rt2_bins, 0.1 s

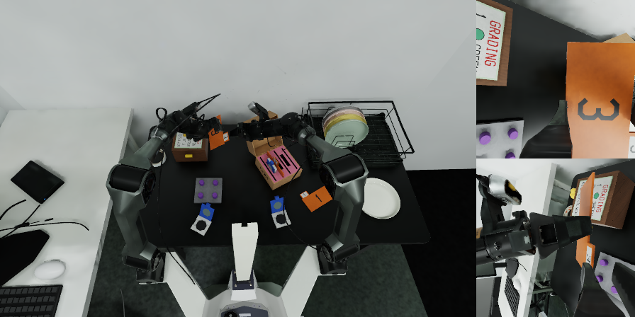R 407 4 286, 25 82 -51, 18 -56 -81, 21. L 448 83 253, 37 -51 -78, 3 -83 56, 66. Camera -167 10 1078, 51 -2 -86, -5 -100 -1

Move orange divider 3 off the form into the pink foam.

0 128 128 128 128 128 128 199 128 128 128 128 128 128 103
